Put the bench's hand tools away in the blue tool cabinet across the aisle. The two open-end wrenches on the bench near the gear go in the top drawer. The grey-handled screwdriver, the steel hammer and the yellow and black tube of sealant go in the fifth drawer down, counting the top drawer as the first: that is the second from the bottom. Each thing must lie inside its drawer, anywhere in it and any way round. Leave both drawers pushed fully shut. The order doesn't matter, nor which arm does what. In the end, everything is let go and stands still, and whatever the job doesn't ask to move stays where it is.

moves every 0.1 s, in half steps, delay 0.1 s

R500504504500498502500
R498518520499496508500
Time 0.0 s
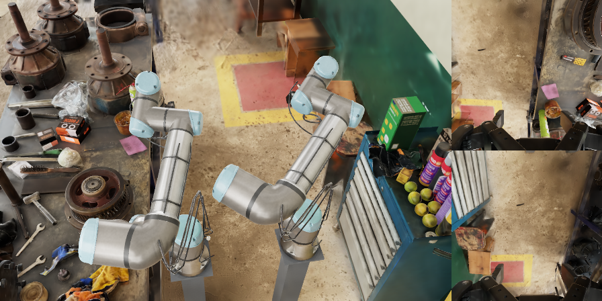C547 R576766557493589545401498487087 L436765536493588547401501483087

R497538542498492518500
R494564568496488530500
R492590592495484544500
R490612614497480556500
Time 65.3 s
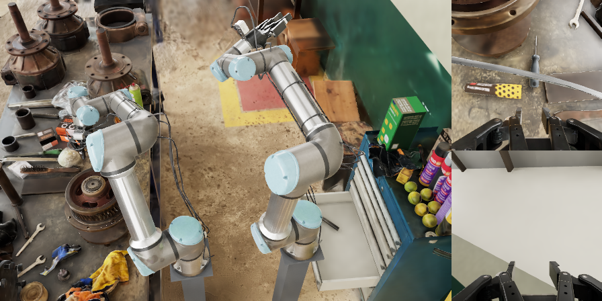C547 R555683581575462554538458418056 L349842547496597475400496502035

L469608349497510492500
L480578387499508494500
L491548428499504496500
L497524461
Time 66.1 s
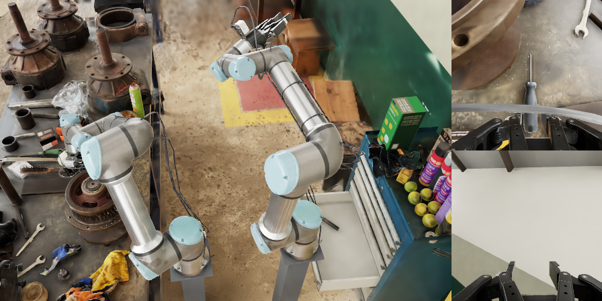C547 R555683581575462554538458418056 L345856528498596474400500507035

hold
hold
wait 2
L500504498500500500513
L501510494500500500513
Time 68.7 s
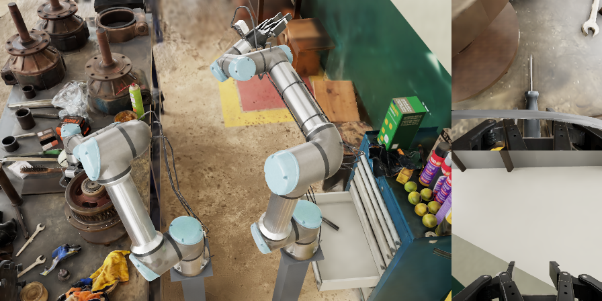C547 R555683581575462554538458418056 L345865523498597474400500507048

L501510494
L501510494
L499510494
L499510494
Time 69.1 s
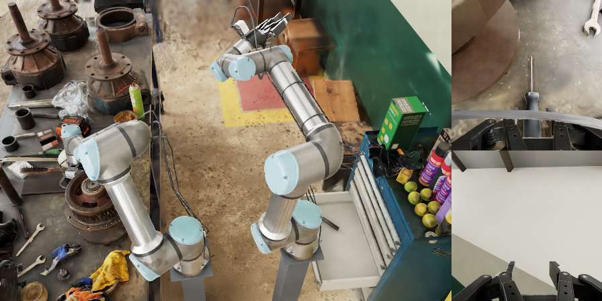C547 R555683581575462554538458418056 L345866522498597474400500507048

L499512494
L501512494
L500510496
L500508496
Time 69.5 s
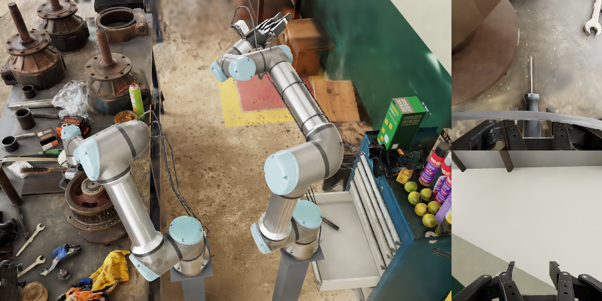C547 R555683581575462554538458418056 L345867522498597474400500507048

L500506498
L500504498
L500504498
L500504498
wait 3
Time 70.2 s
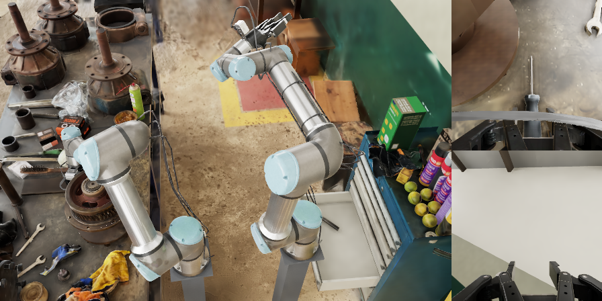C547 R555683581575462554538458418056 L345867521498597474400500507048

hold
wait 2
L500498502500500500460
L500498502500500500460
L500498502500500500460
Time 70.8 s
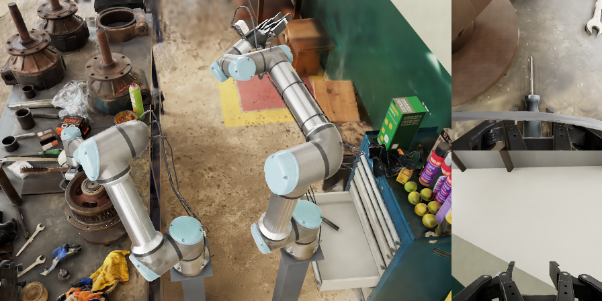C547 R555683581575462554538458418056 L345868521498596474400500507048

hold
L500498502502500500468
L500500502502500500474
L500500502502500500474
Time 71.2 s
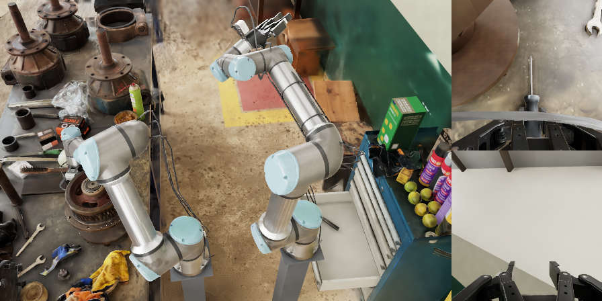C547 R555683581575462554538458418056 L345867521498596474400500507027

L500500500500500500474
hold
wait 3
L501476506
L500454512
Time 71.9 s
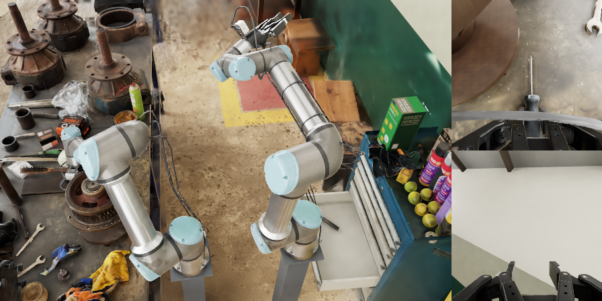C547 R555683581575462554538458418056 L345867521498596474400500507027

L511420538502498500490
L522392563504496502490
L541384594506492503490
L554382616507488505490
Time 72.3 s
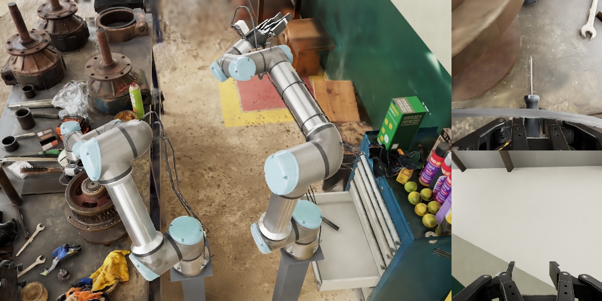C547 R555683581575462554538458418056 L346858526498597474400500506027

L566386631507486505490
L553414605507488505490
L557416610507488505490
L560416612507488505490
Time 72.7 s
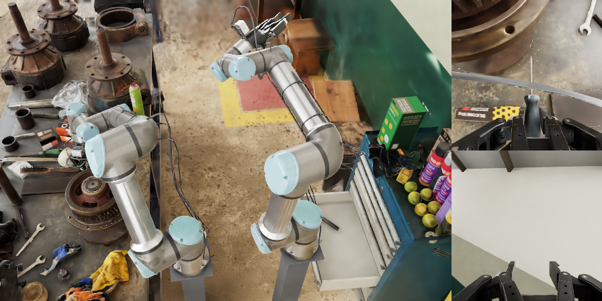C547 R555683581575462554538458418056 L353846539498597477400498501027

L567410625507486505490
L574402636507484505490
L557422608507488505490
L559420610507488505490
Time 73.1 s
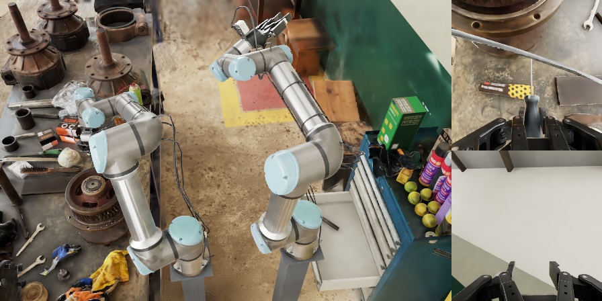C547 R555683581575462554538458418056 L361835554497598479400496495027

L560420612507488505490
L567412625507486505490
L572406634507484505490
L557426606506488503490
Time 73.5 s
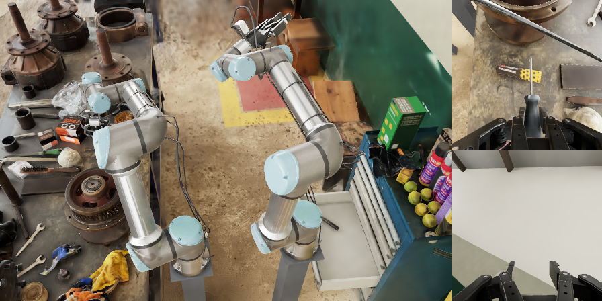C547 R555683581575462554538458418056 L368825567495598482401494490027

L559426608506488503490
L551436591506490503490
L546442584506490503490
L534458563504494502490
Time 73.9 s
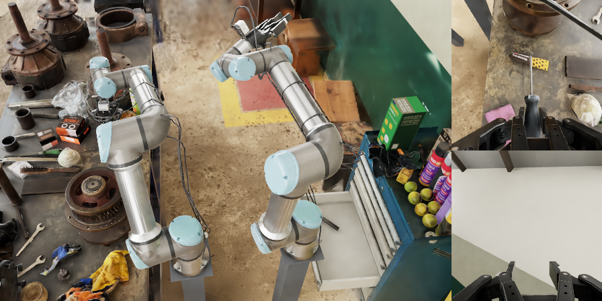C547 R555683581575462554538458418056 L374816579495599484401492485027

L523474541
L513486526
L508494515
L505498509
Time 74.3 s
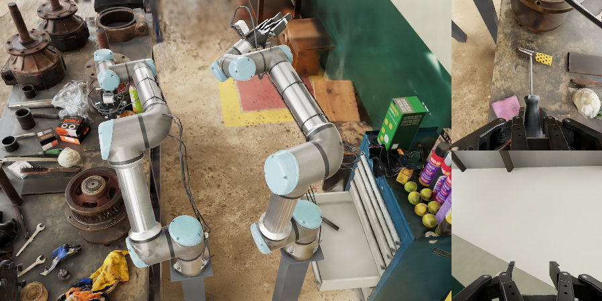C547 R555683581575462554538458418056 L377813583494599485402492483027

L503500506
L501502504
hold
hold
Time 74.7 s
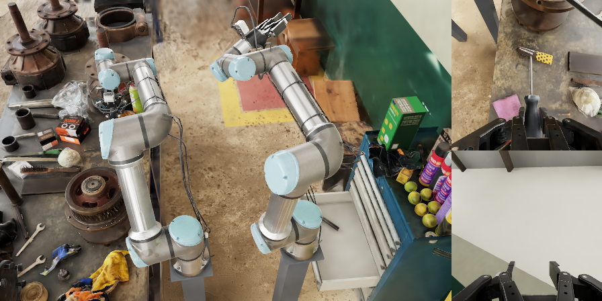C547 R555683581575462554538458418056 L377813584494599485402492483027

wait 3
L504502502
L514508514502496500490
L530516530502494500490
L554528553504490500490
L581542575506488501490
L609556596506484501490
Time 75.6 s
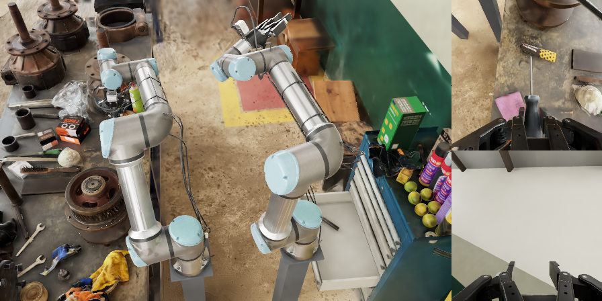C547 R555683581575462554538458418056 L381815589495599486402492480027

L639568614508480501490
L667582628508478499490
L698592638510474499490
L660574607508480499490
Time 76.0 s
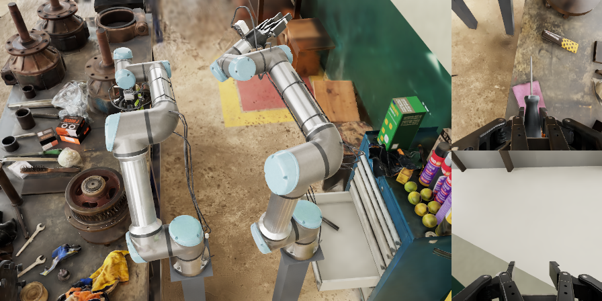C547 R555683581575462554538458418056 L401825605496599490405493471027

L684582610508476499490
L708590609508474497490
L671574586506480497490
L707586588507476495490
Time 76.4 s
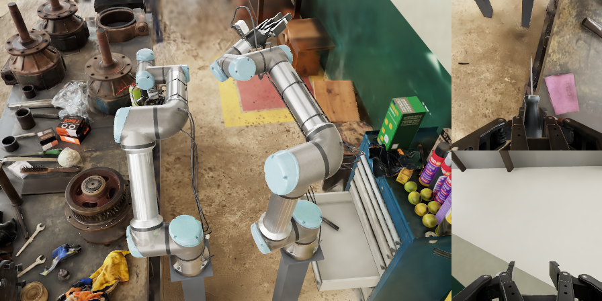C547 R555683581575462554538458418056 L423834618497600493408495461027

L741598587507474495490
L699580567505478495490
L738594566505474495490
L771606558505470493490
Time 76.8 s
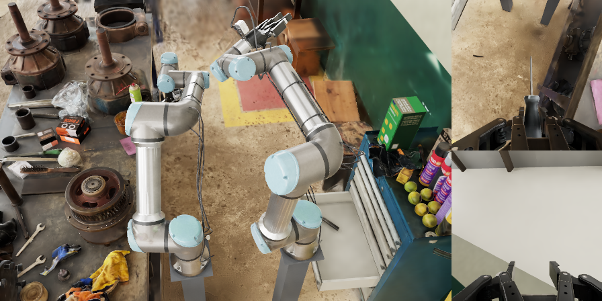C547 R555683581575462554538458418056 L446843626500600496412498453027

L722586542505476495490
L760600535503472492490
L693574518503480494490
L735590509501476492490
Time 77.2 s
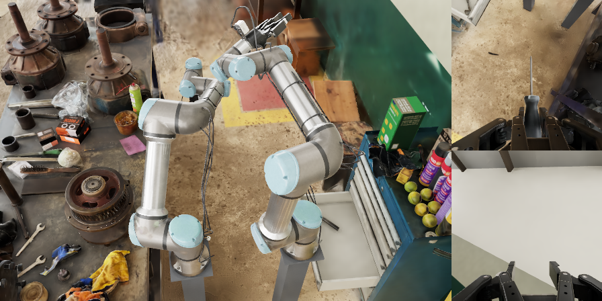C547 R555683581575462554538458418056 L478856632503600498418501443027

L775604496501472490490
L729588492499476492490
L765600475499474490490
L696576476499480492490
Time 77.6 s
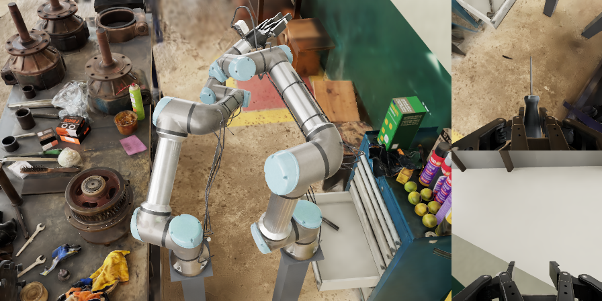C547 R555683581575462554538458418056 L504865632507600499424504436027

L733590457497476490490
L764602436495474489490
L717584443495478491490
L746596420493474491490
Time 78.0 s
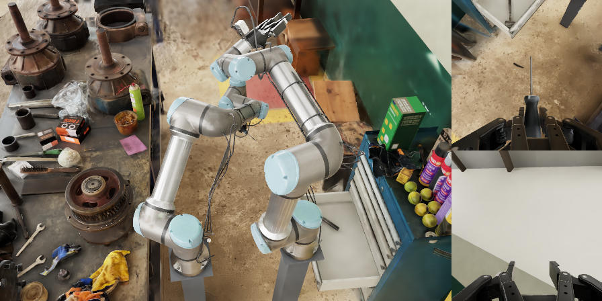C547 R555683581575462554538458418056 L532876628511599499430507428027

L677572436495482493490
L704582415493478493490
L725592393491476491490
L683576408493480493490
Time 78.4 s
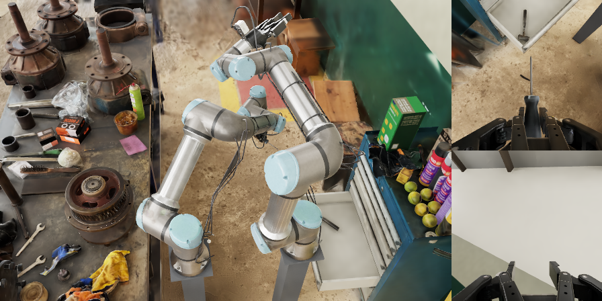C547 R555683581575462554538458418056 L557885619514599497437507422027

L702584388491478493490
L704588372489478493490
L660572395491482495490
L666576380491480495490
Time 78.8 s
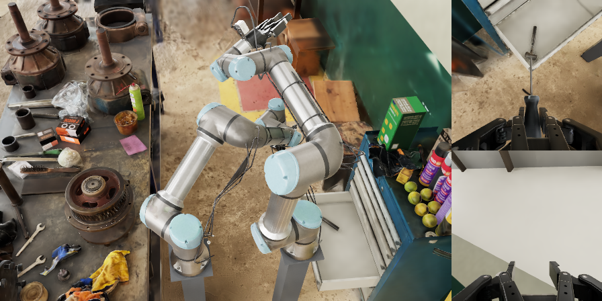C547 R555683581575462554538458418056 L581895606518598495445506417027

L664576369489480495490
L665578359489480495490
L659578355487480494490
L642572361489482495490
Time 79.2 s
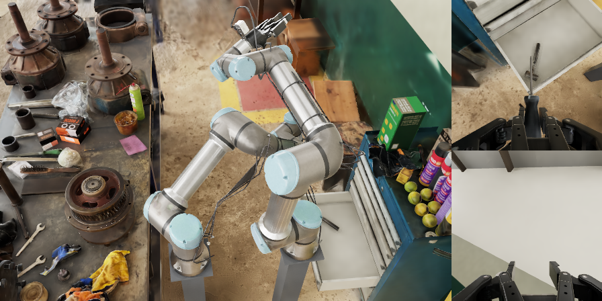C547 R555683581575462554538458418056 L600904591521598493452504412027

L618562376488484497490
L592550397490488497490
L564536423494492499490
L538524450496494500490
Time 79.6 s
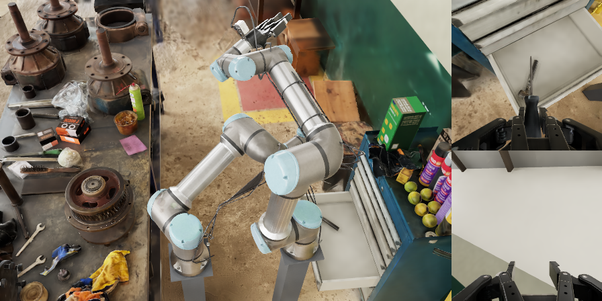C547 R555683581575462554538458418056 L615911576523597490458501409027

L522514470
L510508485
L503506492
L500504496
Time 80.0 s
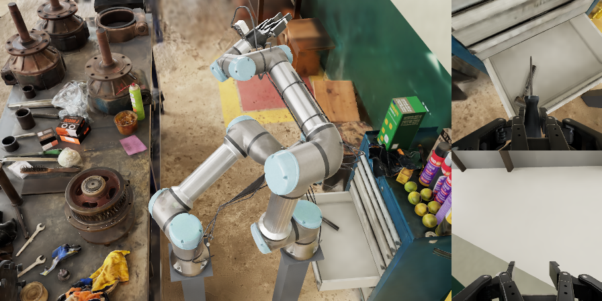C547 R555683581575462554538458418056 L617912574524597490459500409027

L499504496
L498502498
hold
hold
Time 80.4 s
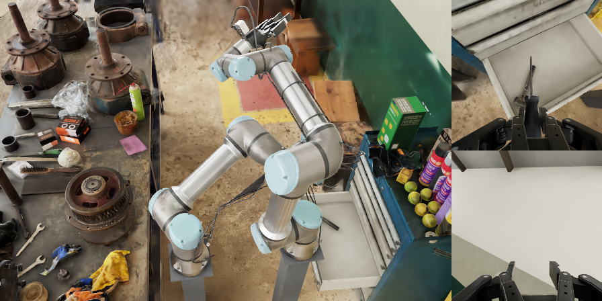C547 R555683581575462554538458418056 L617913573523597489459500409027

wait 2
L508516501
L527562493
L553632482
L575706467
L583774446
L567730452
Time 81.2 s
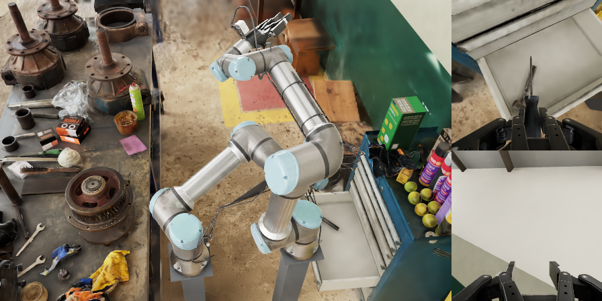C547 R555683581575462554538458418056 L623930571523597489459500409027

L556754437
L539758426
L528702441
L516694437
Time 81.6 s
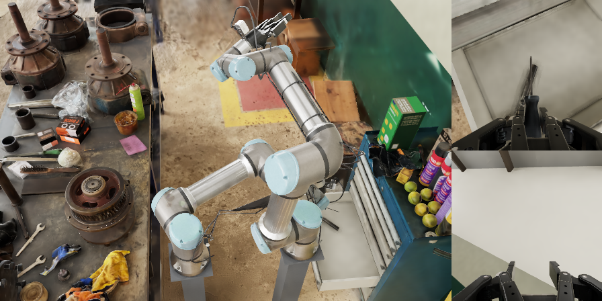C547 R555683581575462554538458418056 L630961563523597489459500409027

L508652449
L505606462
L503568476
L501536488
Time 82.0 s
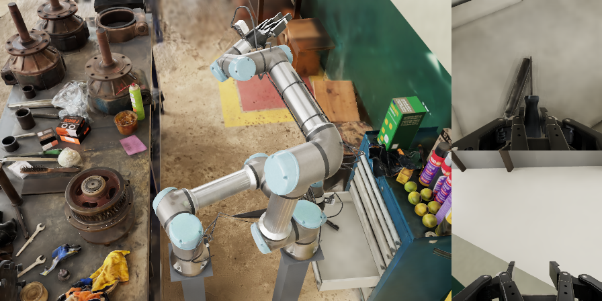C547 R555683581575462554538458418056 L631978557523597489459500409026

L501516494
L502506498
hold
hold
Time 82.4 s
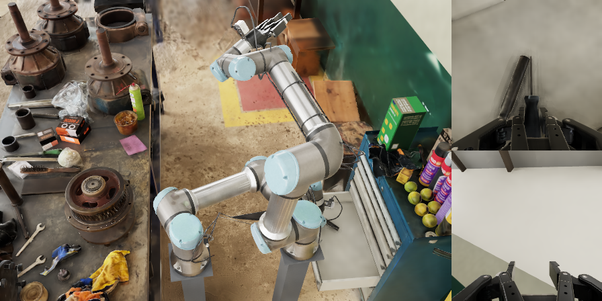C547 R555683581575462554538458418056 L631979556523597489459500409026

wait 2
L500502502
L500506500
L500510500
L498510500
L498510500
L498510500
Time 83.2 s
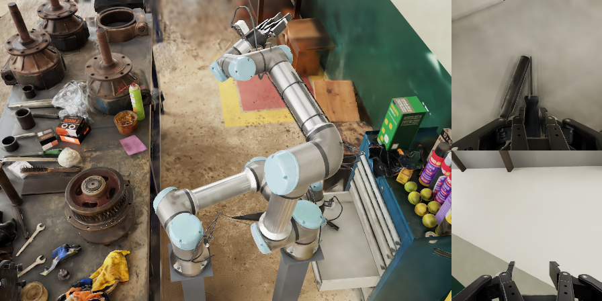C547 R555683581575462554538458418056 L631980557524597490459500409026

L498510500
L498510500
L498510500
L498508500
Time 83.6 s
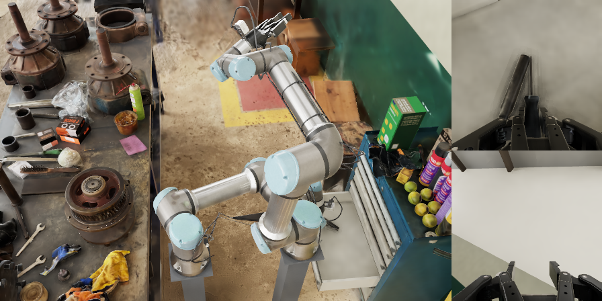C547 R555683581575462554538458418056 L631982556524597490459500409026

L498508500
L498508500
L498508500
L498508500
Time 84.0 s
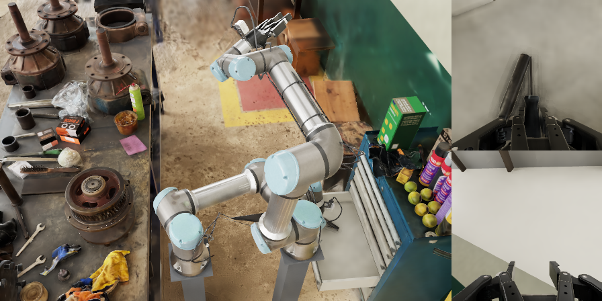C547 R555683581575462554538458418056 L631982556524597490459500409026

L498508500
L498508500
L498506500
L498504500
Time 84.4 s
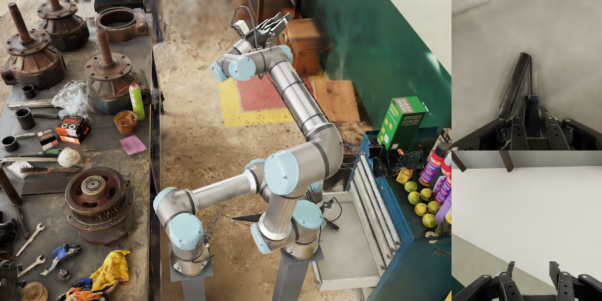C547 R555683581575462554538458418056 L631983556524597490459500409026

hold
hold
hold
L500500500500500500515
L500500500500500500515
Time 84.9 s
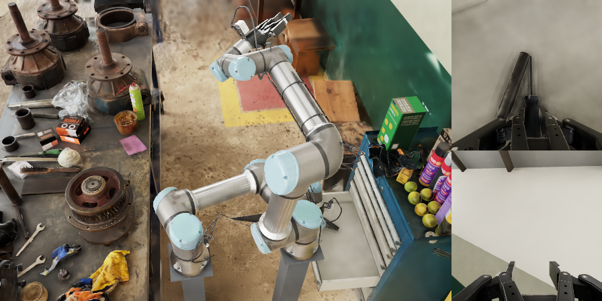C547 R555683581575462554538458418056 L631984556523597489459500409026

L500498500500500500515
L500498500500500500515
L498474502500500500509
L494452503
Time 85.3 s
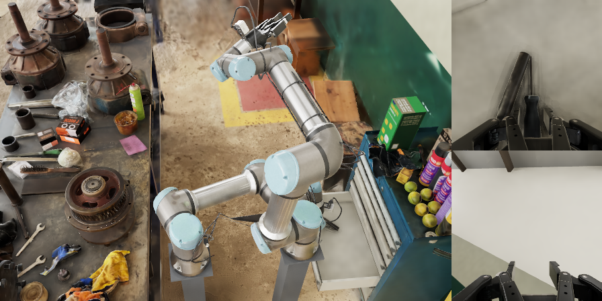C547 R555683581575462554538458418056 L630983556523597489459500409041

L485406506
L478368511
L450350514
L423342517
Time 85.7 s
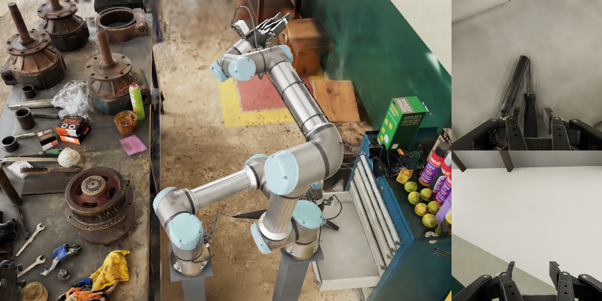C547 R555683581575462554538458418056 L629973557523597489459500409041

L432378512
L408390513500496500500
L389398514
L369398518498494498500
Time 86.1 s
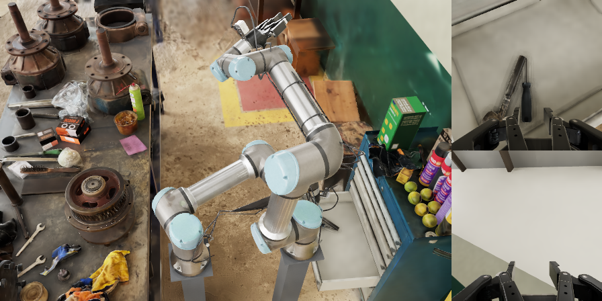C547 R555683581575462554538458418056 L619958559523597489460500409041

L352394520498494498500
L383416516
L377416515
L373414514500496500500
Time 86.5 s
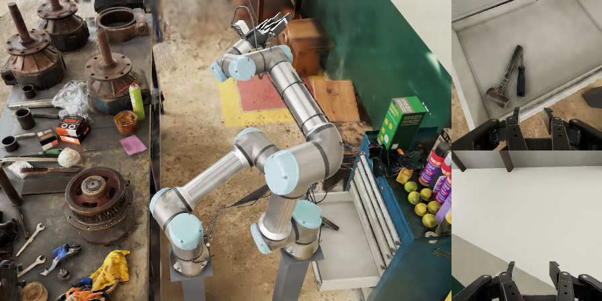C547 R555683581575462554538458418056 L601946561524597489462499408041

L361406517500494500500
L348398519500494500500
L381418515
L377416515
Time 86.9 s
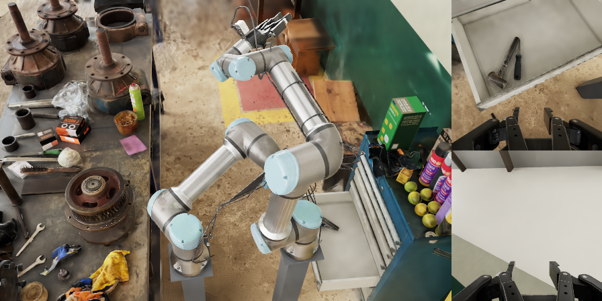C547 R555683581575462554538458418056 L585935563524597490464499407041

L373414514500496498500
L361406517500494498500
L348398519500494498500
L381420515
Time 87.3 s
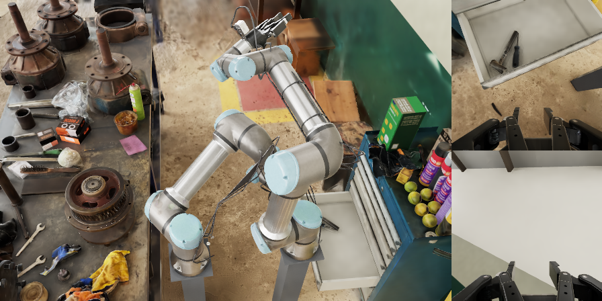C547 R555683581575462554538458418056 L571926565524596490465499406041

L377418515
L373416514498496500500
L359408517498494500500
L347400517498494500500
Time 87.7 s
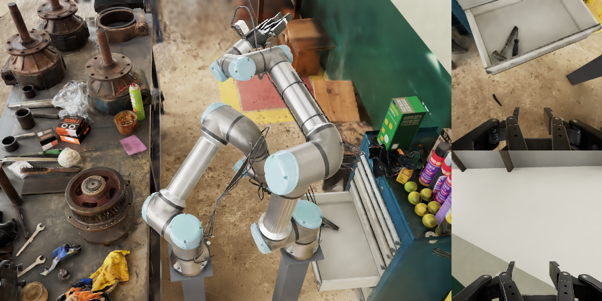C547 R555683581575462554538458418056 L556916567525596490467499406041

L379420513
L375418515
L373416514500496498500
L359406517500494498500
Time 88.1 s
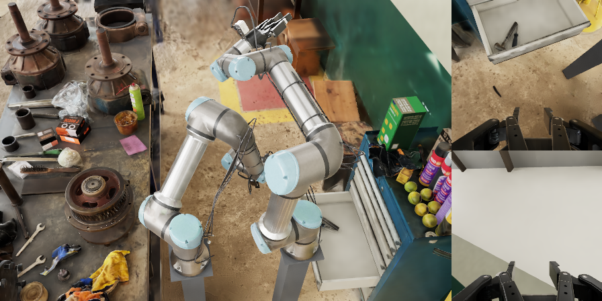C547 R555683581575462554538458418056 L538904569525596490469498405041

L347400517500494498500
L379420513
L377418513
L373416514500496500500
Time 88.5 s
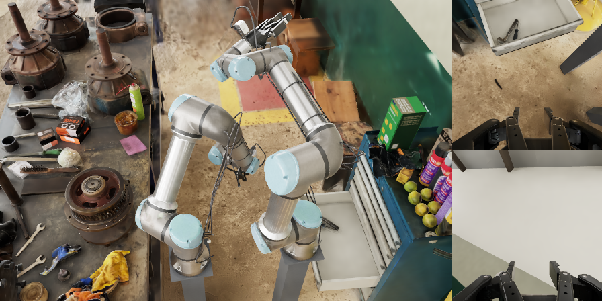C547 R555683581575462554538458418056 L522894571526596491471499404041

L359408517500494500500
L347400517498494500500
L379422513
L377418513
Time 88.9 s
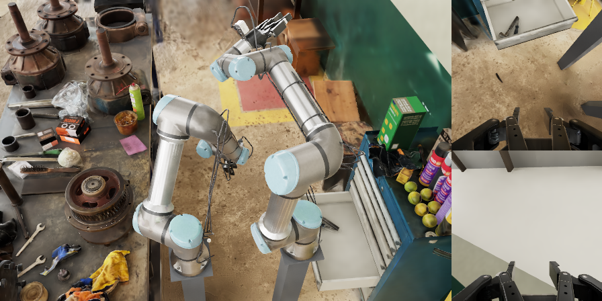C547 R555683581575462554538458418056 L507885573526596491473498404041

L373416512500496500500
L361406517500494500500
L348398519500494498500
L379420515
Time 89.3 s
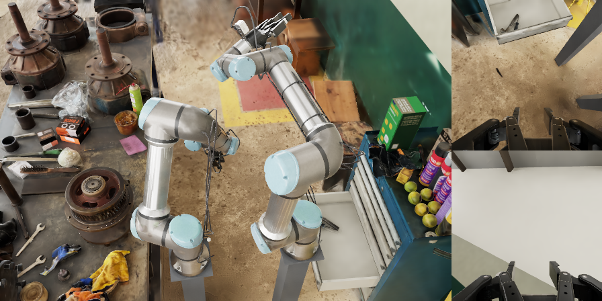C547 R555683581575462554538458418056 L490873575526596491475498403041

L377418517
L373414516500496500500
L361406519500494500500
L348398519
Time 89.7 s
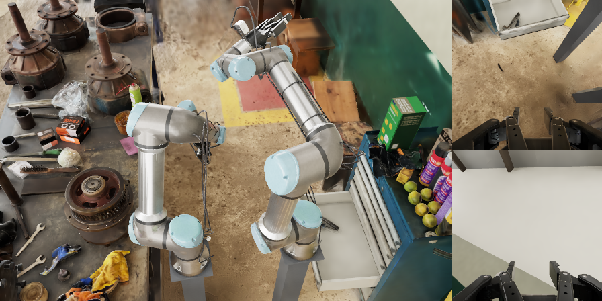C547 R555683581575462554538458418056 L477865576527596491476497403041

L379418515
L375416515
L371414516500496500500
L359406519500494500500
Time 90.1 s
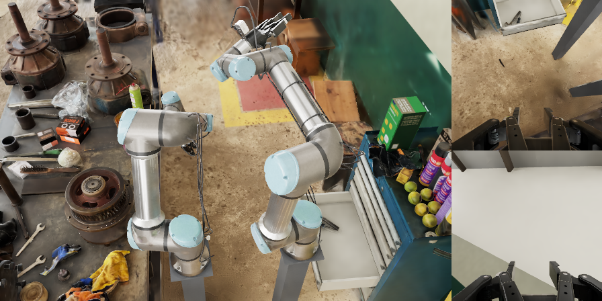C547 R555683581575462554538458418056 L461855578527596491478497402041

L346398519500494500500
L379418515
L375416515500496500500
L371414514500496498500
